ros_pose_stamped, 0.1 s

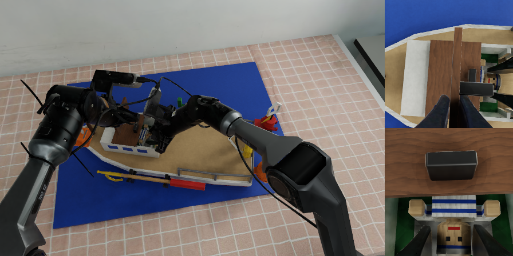R 442 58 82, 22 59 -77, 94 -35 -1, 29. L 434 129 210, 44 -15 -89, -33 -94 -1, 6. Camera 14 24 779, 53 -10 -84, -19 -98 0
right_pose: {position: {x: 0.4424, y: 0.0583, z: 0.0823}, orientation: {x: -0.775, y: -0.534, z: -0.275, w: 0.193}}
right_gripper: {position: 0.0286}
left_pose: {position: {x: 0.4341, y: 0.1295, z: 0.2100}, orientation: {x: 0.957, y: -0.166, z: 0.236, w: 0.038}}
left_gripper: {position: 0.0057}

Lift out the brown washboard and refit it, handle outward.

right_pose: {position: {x: 0.4384, y: 0.0479, z: 0.0954}, orientation: {x: -0.775, y: -0.533, z: -0.278, w: 0.194}}
right_gripper: {position: 0.0282}
left_pose: {position: {x: 0.4341, y: 0.1295, z: 0.2102}, orientation: {x: 0.957, y: -0.166, z: 0.236, w: 0.038}}
left_gripper: {position: 0.0000}
